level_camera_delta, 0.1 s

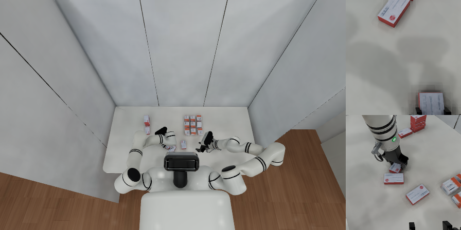R 160 1238 451, -48 84 25, 46 0 89, 49. L -82 1378 520, -14 97 22, 82 0 57, 36. Camera 1396, -2 87 50, 100 2 0

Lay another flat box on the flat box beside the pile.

R500500500500500500501 L500496500500500500485
